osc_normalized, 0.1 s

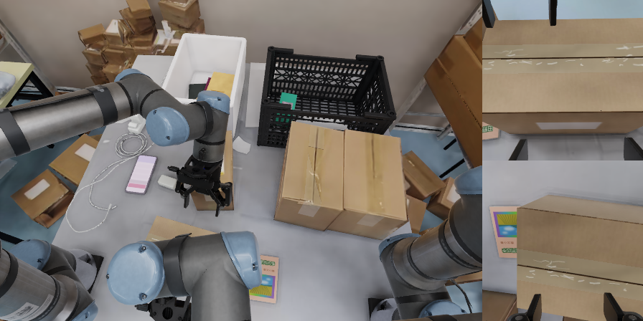R 68 61 240, 25 -10 -96, 1 99 -10, 61. L 198 97 202, -56 8 -83, 14 99 0, 88. Camera -42 -47 902, 51 7 -86, 14 -99 0

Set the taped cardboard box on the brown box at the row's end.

[-0.112, 0.065, -0.047, 0.029, -0.014, -0.030, -0.39, 0.000, 0.000, 0.000, 0.000, 0.000, 0.000, -1.00]
